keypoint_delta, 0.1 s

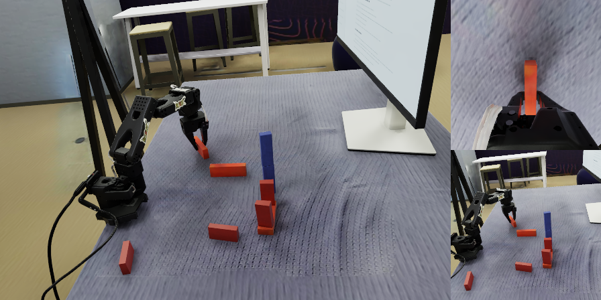R -119 462 847, 3 100 4, -92 4 -39, 14. Camera 483, -6 50 87, 99 12 0

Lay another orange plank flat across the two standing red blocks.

R504498499487501496513500507
